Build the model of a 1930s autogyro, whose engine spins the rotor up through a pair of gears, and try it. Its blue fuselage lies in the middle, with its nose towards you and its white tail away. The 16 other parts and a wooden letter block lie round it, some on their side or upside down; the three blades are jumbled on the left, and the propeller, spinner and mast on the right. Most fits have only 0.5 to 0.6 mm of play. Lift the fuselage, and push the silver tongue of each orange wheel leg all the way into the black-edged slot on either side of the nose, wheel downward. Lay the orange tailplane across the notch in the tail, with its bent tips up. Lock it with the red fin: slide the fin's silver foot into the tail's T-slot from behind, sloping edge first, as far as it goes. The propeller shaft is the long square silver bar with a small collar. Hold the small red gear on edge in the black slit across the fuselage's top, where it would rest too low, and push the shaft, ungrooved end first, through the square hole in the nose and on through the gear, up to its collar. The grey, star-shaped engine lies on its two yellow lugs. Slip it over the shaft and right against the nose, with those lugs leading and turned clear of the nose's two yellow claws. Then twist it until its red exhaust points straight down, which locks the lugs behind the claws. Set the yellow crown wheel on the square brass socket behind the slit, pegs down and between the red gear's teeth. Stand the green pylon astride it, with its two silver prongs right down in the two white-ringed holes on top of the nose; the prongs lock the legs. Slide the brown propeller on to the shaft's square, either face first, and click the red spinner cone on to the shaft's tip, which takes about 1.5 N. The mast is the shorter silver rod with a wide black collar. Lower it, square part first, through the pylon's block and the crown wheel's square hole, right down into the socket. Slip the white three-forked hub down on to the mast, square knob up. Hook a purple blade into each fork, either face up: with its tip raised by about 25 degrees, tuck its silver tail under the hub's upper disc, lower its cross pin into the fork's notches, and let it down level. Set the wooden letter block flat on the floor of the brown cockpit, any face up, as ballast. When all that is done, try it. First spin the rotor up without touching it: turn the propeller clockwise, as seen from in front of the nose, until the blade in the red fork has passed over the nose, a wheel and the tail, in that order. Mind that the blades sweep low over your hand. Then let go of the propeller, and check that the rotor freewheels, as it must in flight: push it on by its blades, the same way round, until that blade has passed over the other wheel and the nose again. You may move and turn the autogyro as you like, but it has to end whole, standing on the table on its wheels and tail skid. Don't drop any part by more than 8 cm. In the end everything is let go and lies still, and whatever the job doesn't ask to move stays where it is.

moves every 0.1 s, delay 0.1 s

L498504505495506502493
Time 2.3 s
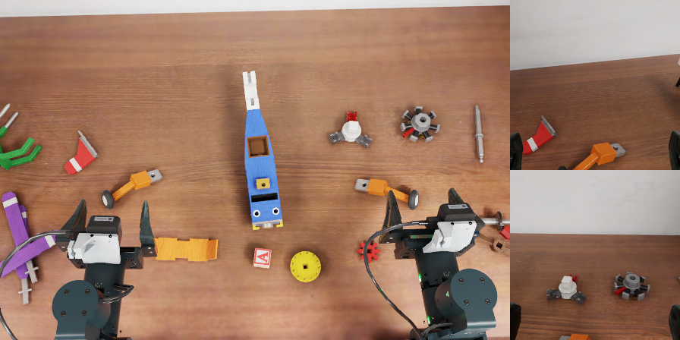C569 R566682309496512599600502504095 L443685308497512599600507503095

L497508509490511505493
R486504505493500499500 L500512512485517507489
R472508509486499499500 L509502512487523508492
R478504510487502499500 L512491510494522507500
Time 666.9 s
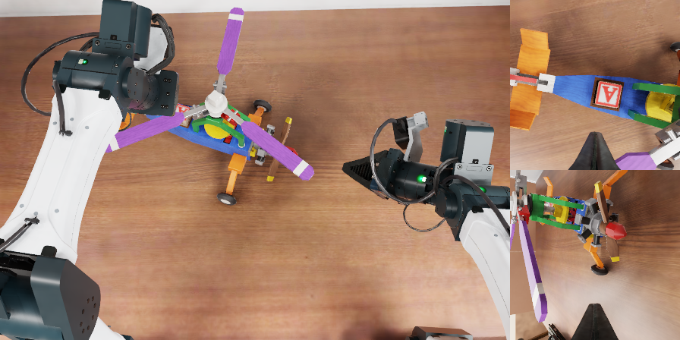C569 R538685322422550538554584501000 L460678350504590543599501488000

L502524489
L504513479500502500500
L506499471501503500500
L511487467504505499500
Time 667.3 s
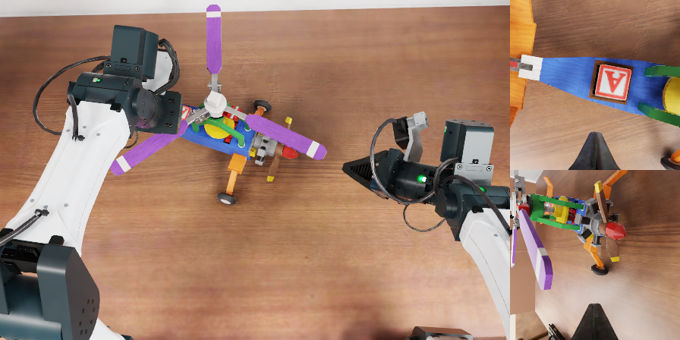C569 R538685322422550538554584501000 L459690344504593538599501488000

L518482468505507499500
L522485471504508499500
L522489475503508499500
L519492480502507499500
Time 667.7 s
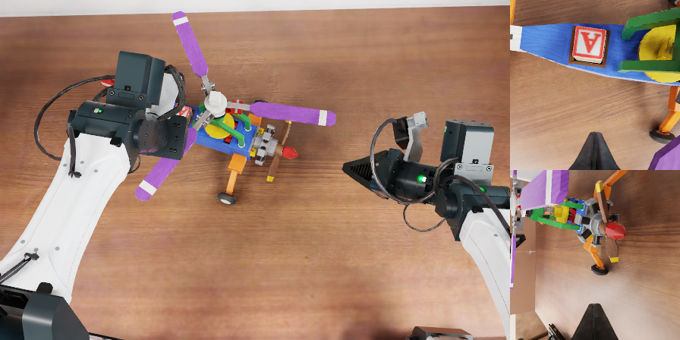C569 R538685322422550538554584501000 L464688335507592540598501481000

L518491484502507499500
L518490486503506499500
L518490486503507499500
L515480488503506499500
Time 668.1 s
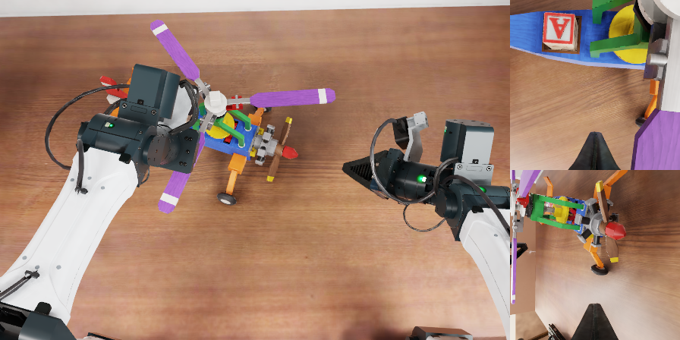C569 R538685322422550538554584501000 L469688331509592539597501475000

L512471491502504499500
L509459495503503499500
L508447503506502498500
L507456505507501498500
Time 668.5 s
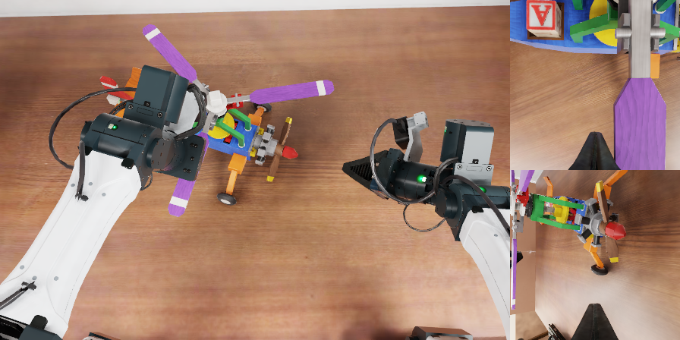C569 R538685322422550538554584501000 L470684327509593536596501473000

L506471504506501498500
L505482501504501498500
L505484500504501499500
L505484500504501499500
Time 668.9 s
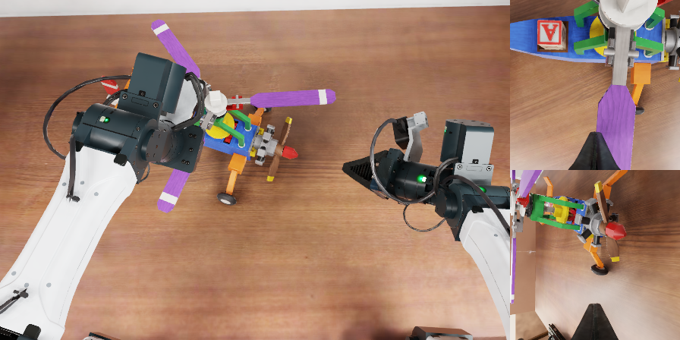C569 R538685322422550538554584501000 L471678329510592538596501473000

L505484500504501499500
L503485501504501498500
L501489500503500499500
L501493500
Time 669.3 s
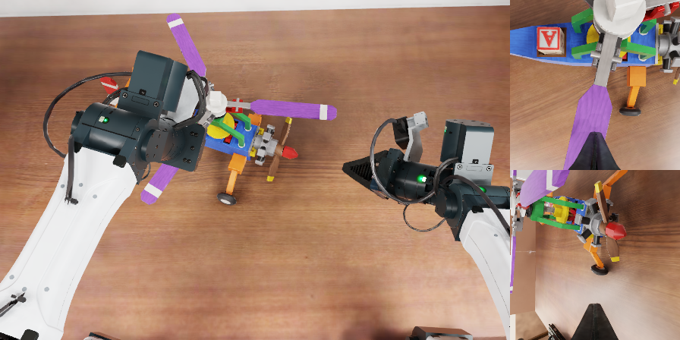C569 R538685322422550538554584501000 L472675329511591541596501472000

L501497499
hold
hold
hold
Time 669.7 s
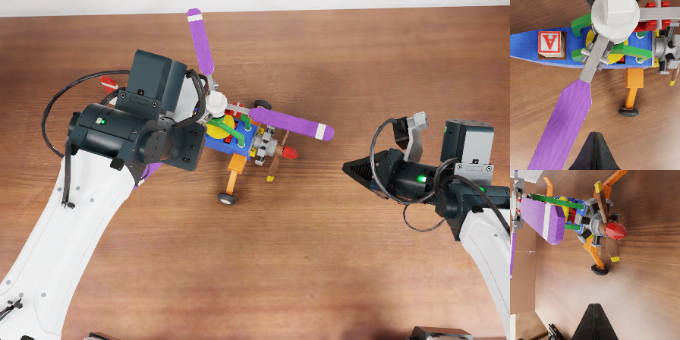C569 R538685322422550538554584501000 L472674329511590541596501471000

hold
hold
hold
hold
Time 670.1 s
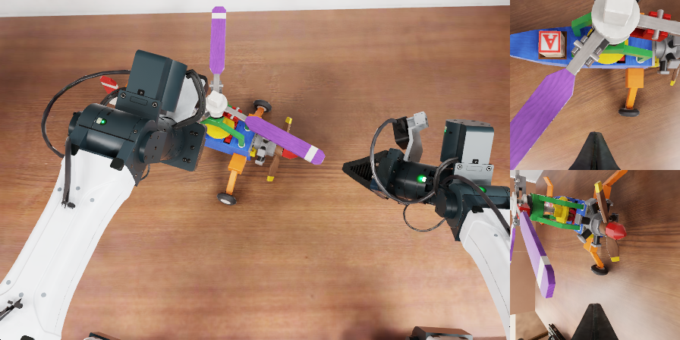C569 R538685322422550538554584501000 L472674329511591541596501472000

hold
hold
hold
hold
